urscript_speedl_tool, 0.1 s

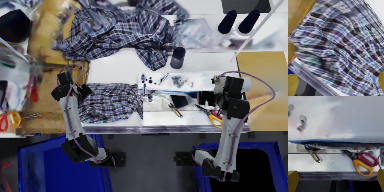R 301 825 281, -2 88 48, 100 1 2, 94. L -364 950 312, -10 97 21, 67 -9 73, 94. Camera 1140, -2 95 32, 100 2 0

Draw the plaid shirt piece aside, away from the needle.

speedl(in_tool([0.000, 0.000, 0.000, 0.00, 0.00, 0.00]), a=5) # right
rq_move(0) # right
speedl(in_tool([0.059, -0.016, 0.106, 0.17, -0.13, -0.65]), a=5) # left
rq_move(0) # left
